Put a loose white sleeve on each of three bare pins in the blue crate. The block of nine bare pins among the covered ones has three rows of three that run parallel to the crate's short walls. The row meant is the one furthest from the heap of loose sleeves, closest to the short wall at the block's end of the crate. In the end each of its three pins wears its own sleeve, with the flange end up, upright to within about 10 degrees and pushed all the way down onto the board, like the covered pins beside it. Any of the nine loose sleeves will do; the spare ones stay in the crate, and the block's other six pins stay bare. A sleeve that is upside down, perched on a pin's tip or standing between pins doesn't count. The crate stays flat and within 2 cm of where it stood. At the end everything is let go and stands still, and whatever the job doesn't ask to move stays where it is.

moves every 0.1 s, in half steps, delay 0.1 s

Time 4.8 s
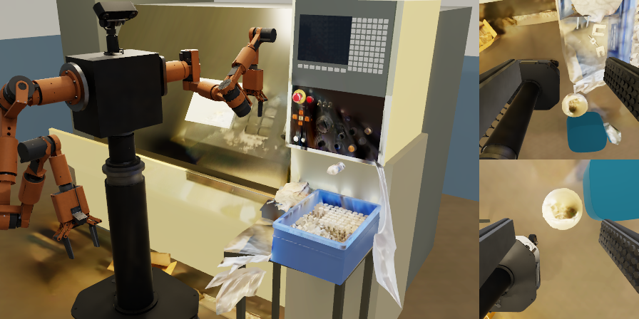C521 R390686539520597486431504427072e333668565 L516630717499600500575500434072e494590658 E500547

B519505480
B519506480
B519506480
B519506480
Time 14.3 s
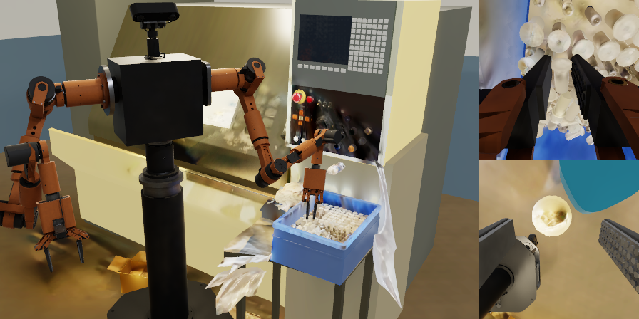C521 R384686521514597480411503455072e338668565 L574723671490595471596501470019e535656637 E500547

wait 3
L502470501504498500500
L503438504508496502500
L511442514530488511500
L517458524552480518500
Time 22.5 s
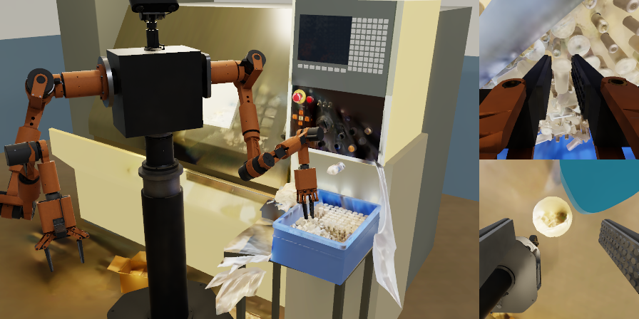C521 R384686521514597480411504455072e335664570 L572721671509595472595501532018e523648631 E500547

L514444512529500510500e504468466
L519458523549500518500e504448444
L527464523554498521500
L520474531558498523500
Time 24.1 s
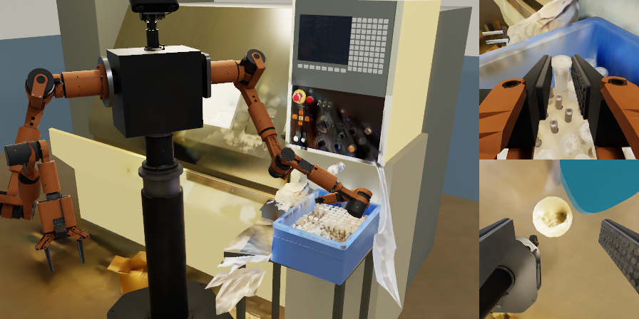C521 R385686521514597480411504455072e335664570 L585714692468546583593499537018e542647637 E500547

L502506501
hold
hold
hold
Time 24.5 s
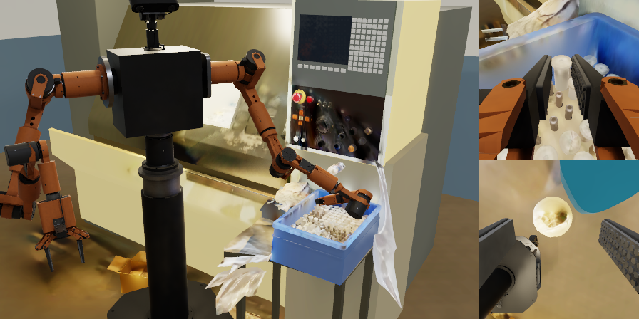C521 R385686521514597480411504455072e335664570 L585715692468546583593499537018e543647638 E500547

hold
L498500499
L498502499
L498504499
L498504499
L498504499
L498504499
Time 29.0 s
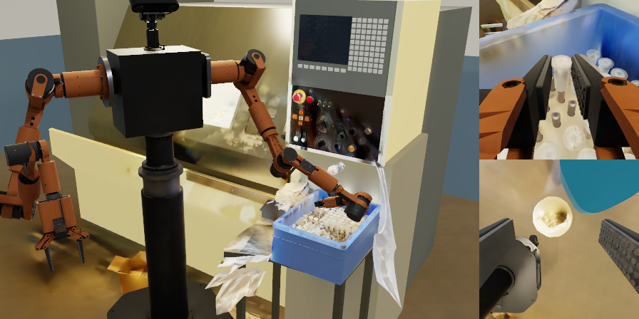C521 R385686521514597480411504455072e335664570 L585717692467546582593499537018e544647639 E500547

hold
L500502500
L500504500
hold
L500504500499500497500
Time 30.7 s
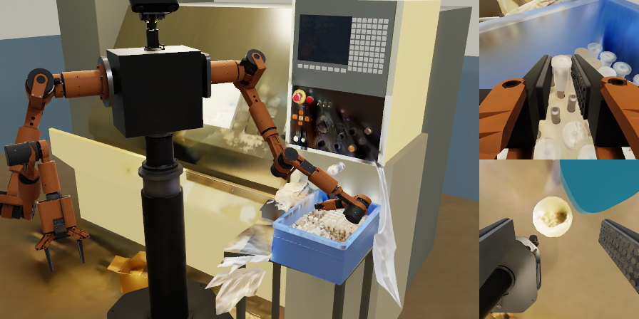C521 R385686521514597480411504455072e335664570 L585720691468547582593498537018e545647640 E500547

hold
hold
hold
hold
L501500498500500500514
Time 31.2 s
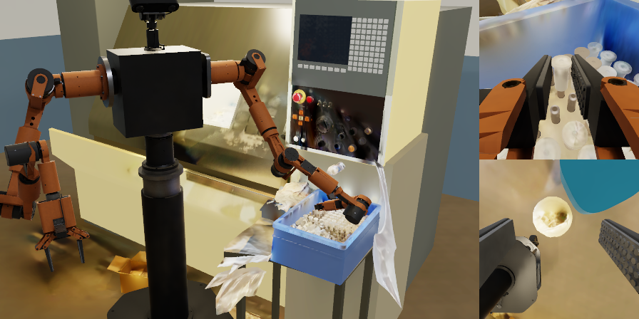C521 R385686521514597480411504455072e335664570 L585720691468546583593498537018e545647640 E500547

L500500500500500500507
L502480492497500501500
L506458483
L504462471476508512500
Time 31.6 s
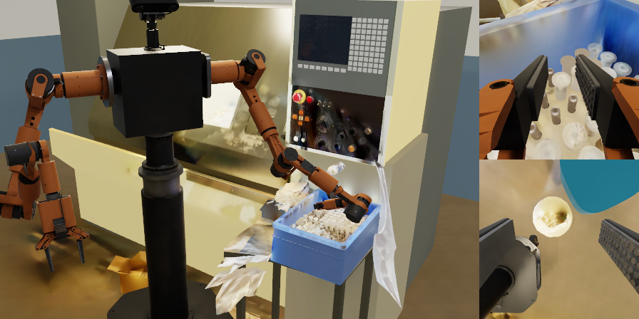C521 R385686521514597480411504455072e335664570 L586717690468548582593499537026e543646637 E500547

L499474466452514523500
L498484465445516519500
L497490462443520520500
L495496461443522520500
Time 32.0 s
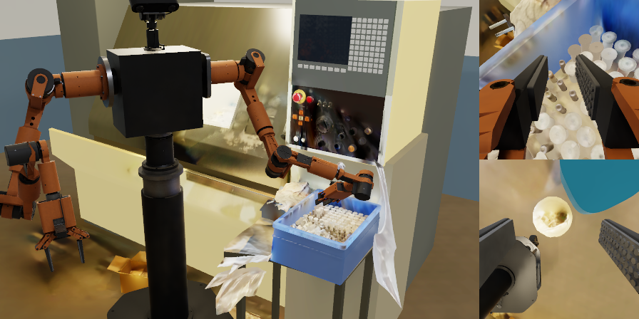C521 R385686521514597480411504455072e335664570 L585713683467570563594529518026e538641629 E500547

L497498462442524517500
L499500463440526512500
L499500463442528508500
L497500462444530505500
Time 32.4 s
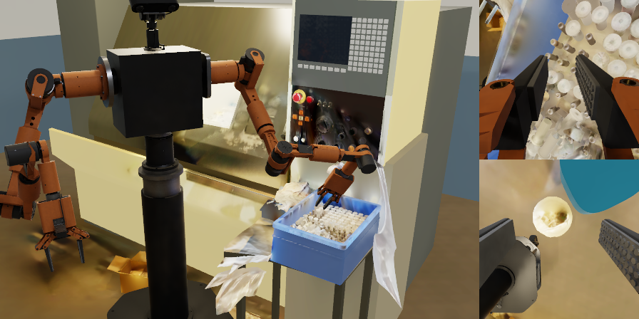C521 R384686521514597480411504455072e335664570 L584713676468589534590540481026e539636624 E500547

L497500462443532502500
L499500463443532498500
L498502465445532494500
L498502465446532490500
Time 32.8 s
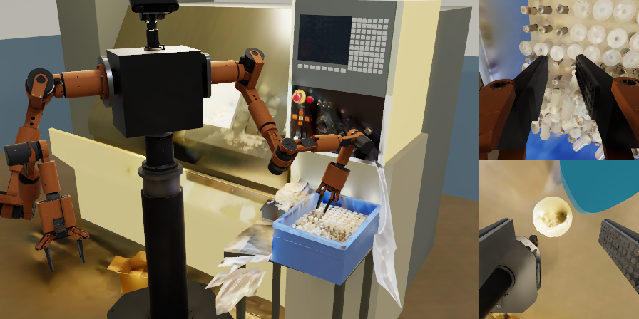C521 R384686521514597480411504455072e335664570 L584714668474596501580523444026e543634624 E500547

L499502466447532489500
L499510479466520492500
L500518491484508496500
L498518495494504499500
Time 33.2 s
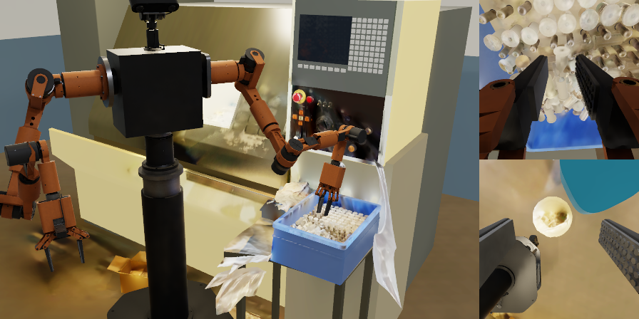C521 R384686521514597480411504455072e335664570 L583716663478595479570501428026e547636628 E500547

L498516499
L500508500
hold
hold
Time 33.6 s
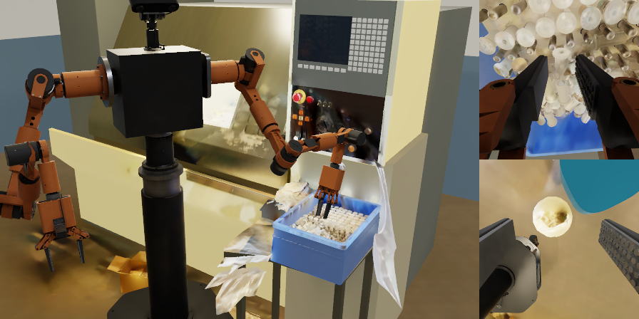C521 R384686521514597480411504455072e335664570 L583718663478595478570500428026e547637629 E500547

hold
L498508499
L498516499
L498518499
L498516499
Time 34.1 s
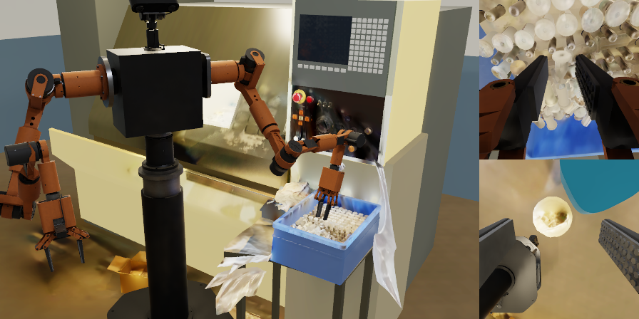C521 R384686521514597480411504455072e335664570 L583720663478595478570500428026e546638629 E500547

L500512500
L500512500
L500512500
L500512500
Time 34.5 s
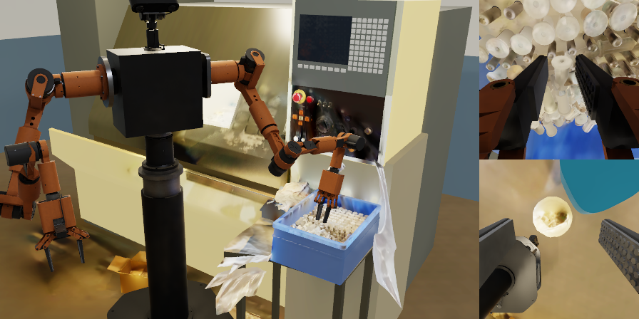C521 R384686521514597480411504455072e335664570 L583723663478595478570500428026e546639630 E500547

L500506500
hold
hold
hold
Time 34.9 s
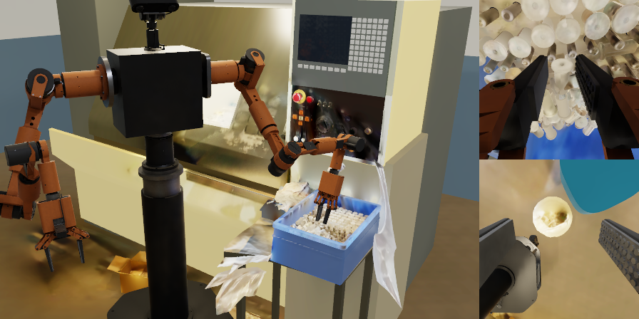C521 R384686521514597480411504455072e335664570 L583724663478595478570500429026e545639630 E500547

L500500500501502498495
L500500500501502498495
L498500499500500500493
L501500498500500500493
L501500498498500499493
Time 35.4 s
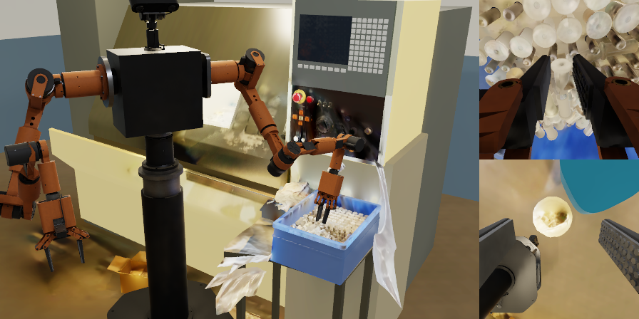C521 R384686521514597480411504455072e335664570 L583724663478595479570500428019e545639630 E500547

L501500498500500500493
L501500498500500500495
L500500500500500500495
L500500500500500500506
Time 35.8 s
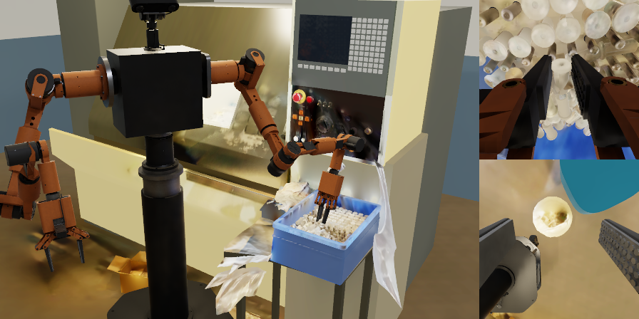C521 R384686521514597480411504455072e335664570 L583724662478595479570500428018e545639630 E500547

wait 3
L501468503504498500500
L502438505508496502500
L504442513527482505500
L507458526547470509500
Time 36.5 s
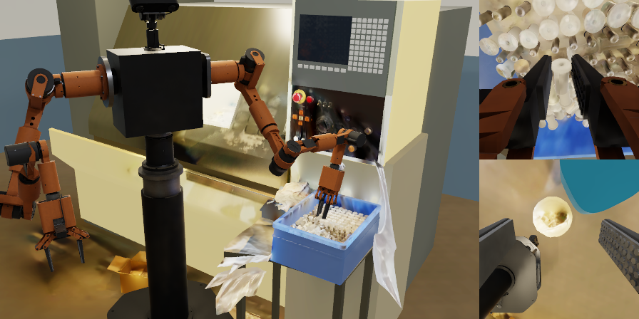C521 R385686521514597480411504455072e335664570 L583715665477596487575509434018e544636627 E500547

L508466529554470508500
L509472531555468503500
L508482533556468500500
L508488533557470498500
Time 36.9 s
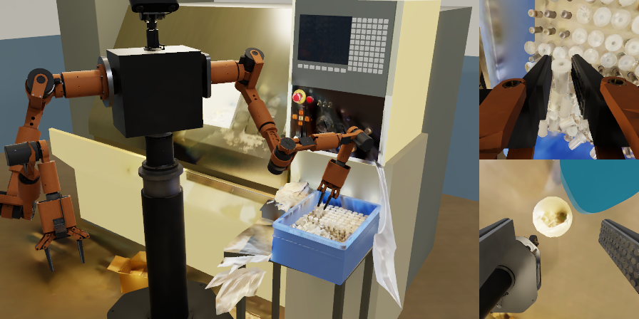C521 R385686521514597480411504455072e335664570 L585710672473594521588533466018e539633622 E500547

L508494533557472493500
L508500533557474489500
L508504533558474487500
L509504536560476484500
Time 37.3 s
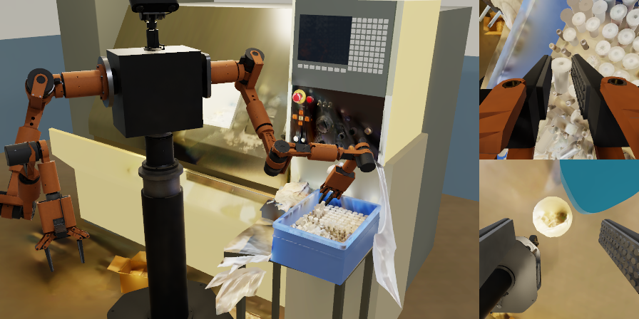C521 R384686521514597480411504455072e335664570 L587709678471580553595532503018e536637624 E500547

L508506540557480480500
L507508539557482477500
L507508539555484476500
L507508539552486477500
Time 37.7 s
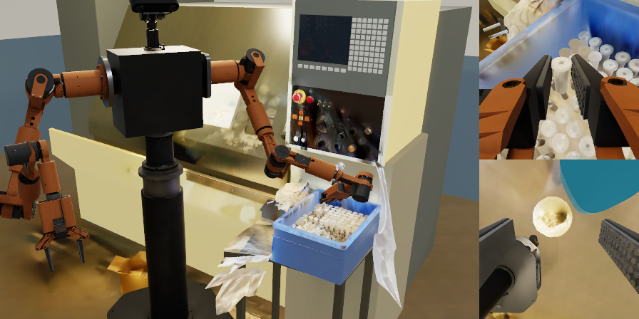C521 R384686521514597480411504455072e335664570 L589712686473556578596508527018e538643630 E500547

L503512524529492488500
L502516510507500499500
L499514502
L500510500
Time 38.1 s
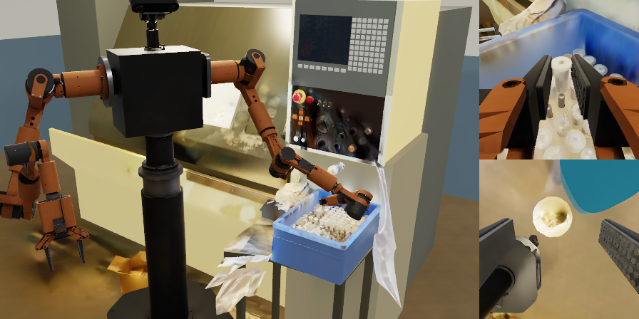C521 R384686521514597480411504455072e335664570 L589714689474547584595499530018e542646636 E500547

L500504500
hold
hold
hold
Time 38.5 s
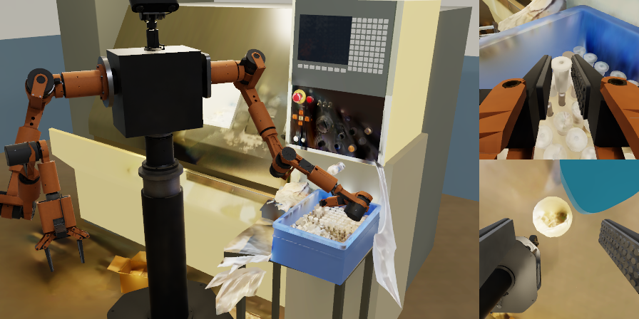C521 R384686521514597480411504455072e335664570 L589715689474547584595499530018e543646637 E500547

L500502500
L499504502
L501504503501498498500
L500504500
L500504500
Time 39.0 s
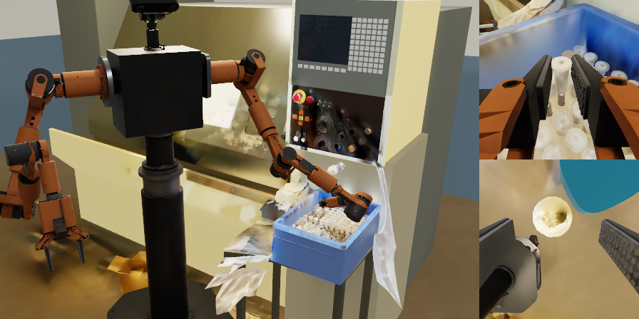C521 R384686521514597480411504455072e335664570 L589716689473547584595498531018e544646637 E500547

hold
L500502500
L502504501
L501504503
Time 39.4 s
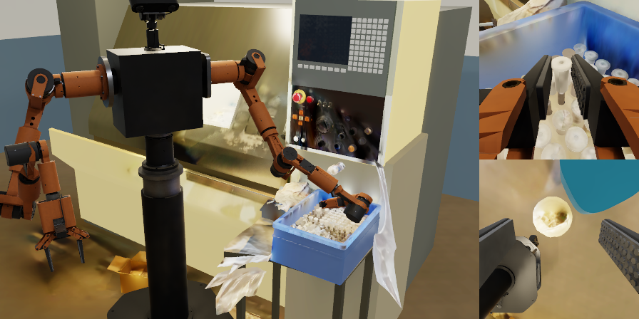C521 R384686521514597480411504455072e335664570 L589717689473547584595498531018e544646637 E500547

L499504502
L500504500
L500504500
hold
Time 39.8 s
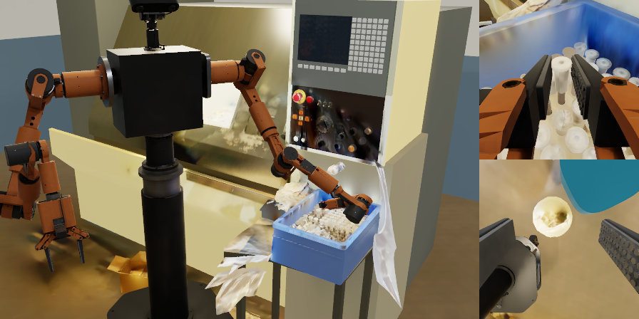C521 R384686521514597480411504455072e335664570 L589718689473546584595498531018e545646638 E500547

L500504500
L500504500
L500504500
L500504500
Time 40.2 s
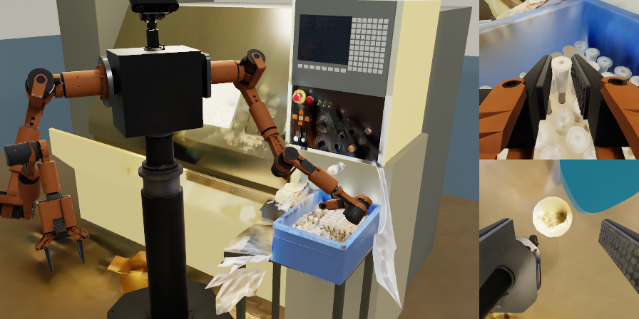C521 R384686521514597480411504455072e335664570 L589718689473546585595498531018e545646639 E500547

L500504500
hold
L500502500
L500504500
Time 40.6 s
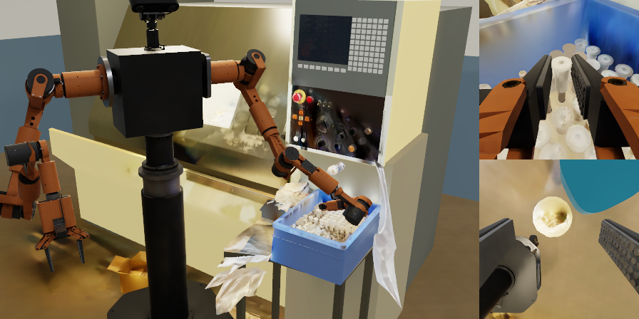C521 R384686521514597480411504455072e335664570 L589719689473546585595498531018e546646639 E500547

L500504500
L502504501
L500504500
L500504500
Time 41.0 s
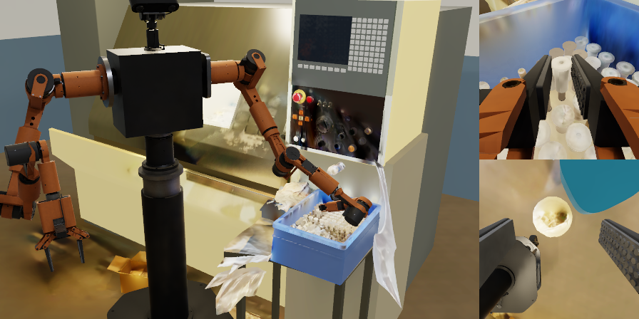C521 R384686521514597480411504455072e335664570 L589720689473546585595498531018e547646640 E500547

hold
hold
hold
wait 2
L500500500501500498514
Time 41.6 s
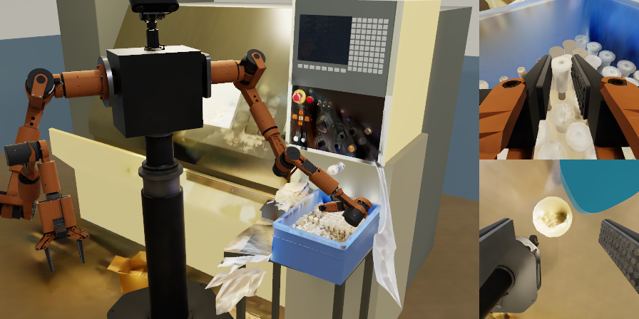C521 R384686521514597480411504455072e335664570 L589721689473546585595498531018e547646640 E500547

L500500500501500498507
L502482492
L504464484
L493468470479504510500
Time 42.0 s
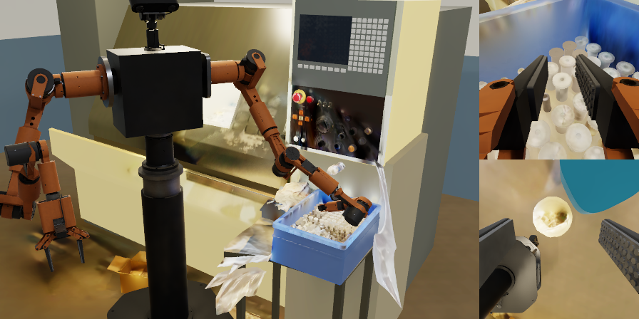C521 R384686521514597480411504455072e335664570 L589718688474546584595498531026e544645637 E500547

L481474459459506519500
L472484450449506521500
L469488450443508523500
L469494450443510520500
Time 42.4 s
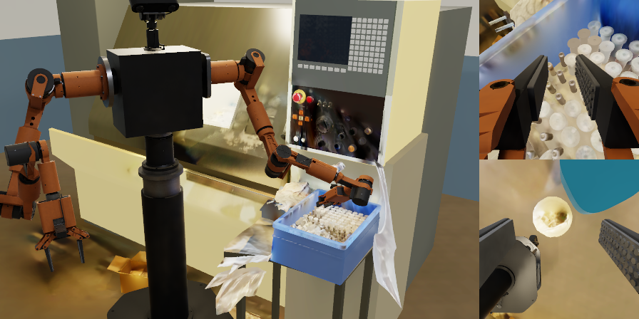C521 R384686521514597480411504455072e335664570 L584713679467568565594526520026e537640627 E500547

L469496450442512517500
L467498450441514515500
L469502450443516511500
L471502451442518508500
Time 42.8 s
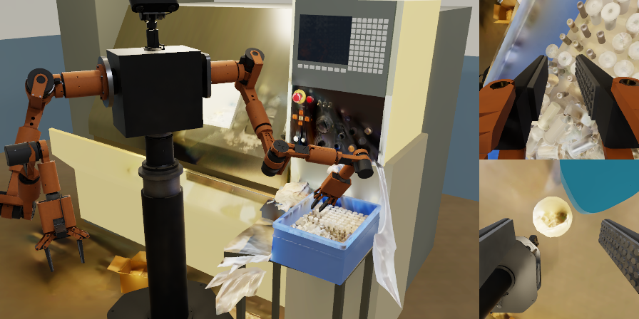C521 R384686521514597480411504455072e335664570 L577714669464587534591541493026e535634621 E500547

L471500451443518507500
L469500450441518501500
L469500450441520497500
L471500451443520493500
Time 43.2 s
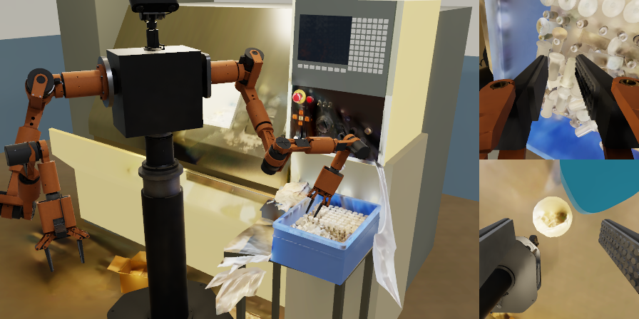C521 R384686521514597480411504455072e335664570 L570714658464593499586532460026e536632620 E500547

L471500451444518491500
L470502453445518490500
L471502456446518488500
L483510476468510492500
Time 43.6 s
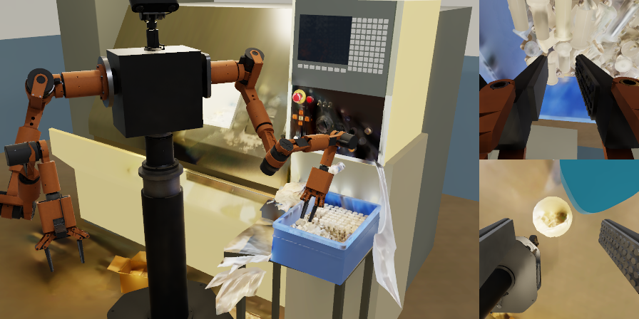C521 R384686521514597480411504455072e335664570 L564714647468588464579503438026e538634622 E500547

L495520493487502498500
L498518499
L499514502
L500508500
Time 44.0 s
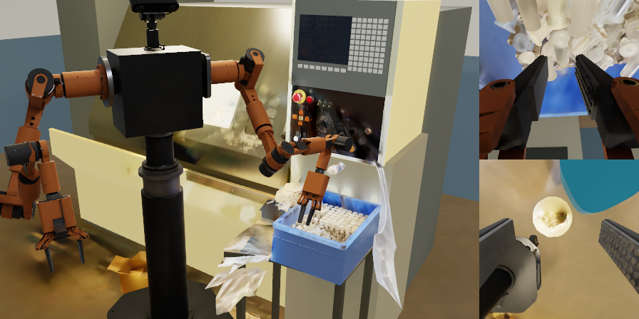C521 R384686521514597480411504455072e335664570 L563717647469586459578499438026e538637625 E500547

hold
hold
hold
L497508501502498501500
L496516503
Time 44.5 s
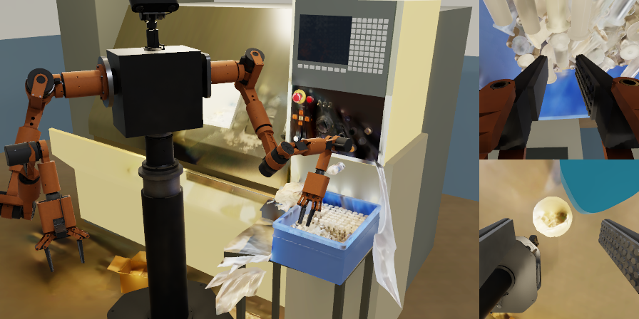C521 R384686521514597480411504455072e335664570 L563718647469586460579500439026e538638625 E500547

L499516502
L500514500
L500514500
L500512500
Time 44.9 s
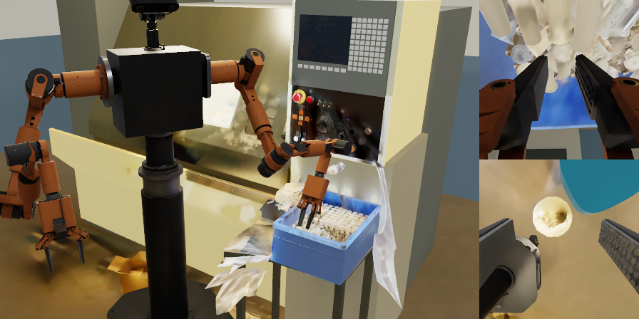C521 R384686521514597480411504455072e335664570 L563722647469586460579500439026e538639626 E500547

L503508504
L505504507
L507502508
L506502510
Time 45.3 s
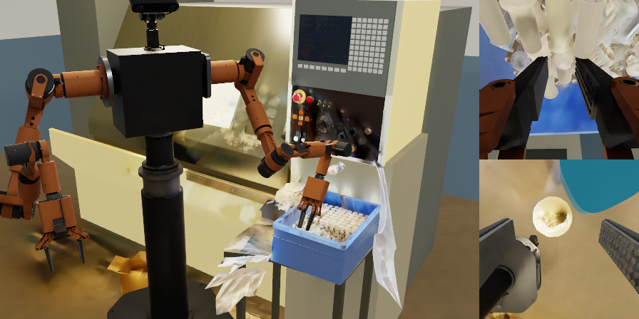C521 R384686521514597480411504455072e335664570 L564723648469586460579500439026e538639627 E500547

L504502506
hold
hold
hold
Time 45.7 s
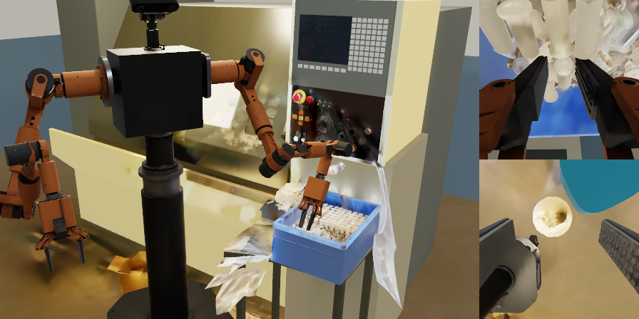C521 R384686521514597480411504455072e335664570 L564723649469586460579500439026e539640628 E500547

L500500500499500502495
L500498500499500502495
L500500500502500501493
L500500500502500501493
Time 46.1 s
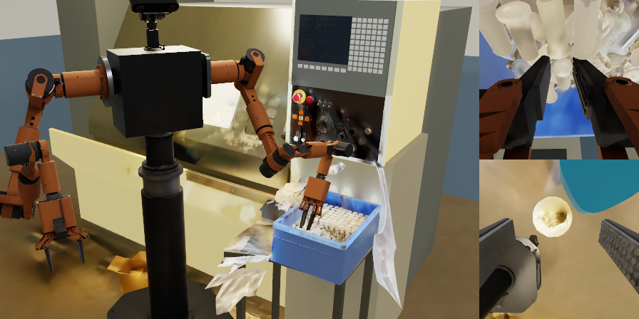C521 R384686521514597480411504455072e335664570 L565724649468586460579501439020e540640628 E500547

L498498499500500500493
L500500500500500500493
L501500498500500500495
L500500500500500500495
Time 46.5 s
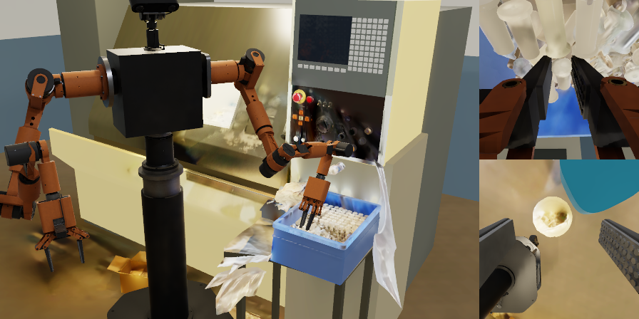C521 R384686521514597480411504455072e335664570 L564723649468586460579501439018e540640628 E500547

L500500500500500500506
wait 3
L501470503504498502500
L502440505507496504500
L509444522524484515500
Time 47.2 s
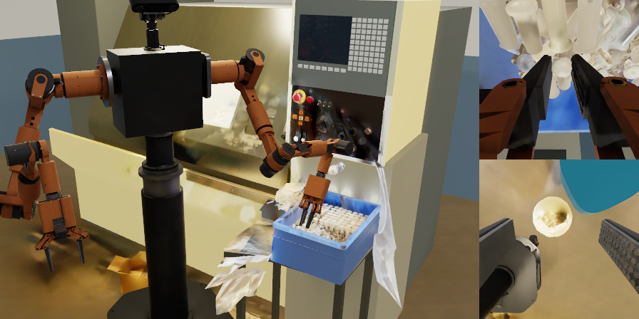C521 R384686521514597480411504455072e335664570 L564718650467587462580503440018e541638627 E500547

L515462541541472525500
L520472549547470526500
L519474550550470526500
L517480549550470521500
